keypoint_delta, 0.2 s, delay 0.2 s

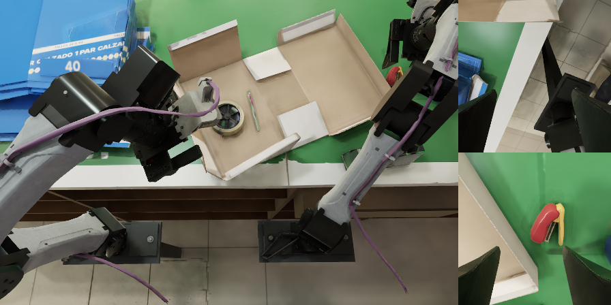R 443 720 488, -4 94 34, 100 5 -4, 69. L -122 581 200, 34 93 14, 40 -1 -92, 83. Camera 796, 0 95 32, 100 0 0

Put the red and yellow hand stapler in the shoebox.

R515504500509504503518494501 L500500500502500496498500504
